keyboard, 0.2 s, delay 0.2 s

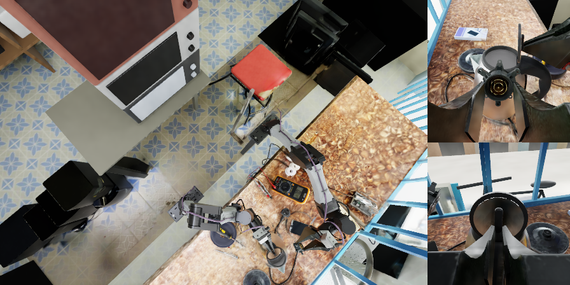R 261 1052 -296, 53 -23 -82, -84 2 -55, 10. L 394 1027 -274, -79 0 -61, -61 -2 79, 36. Camera 1271, 0 98 18, 100 0 0

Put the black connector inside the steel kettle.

R> f5 x10 L> x36
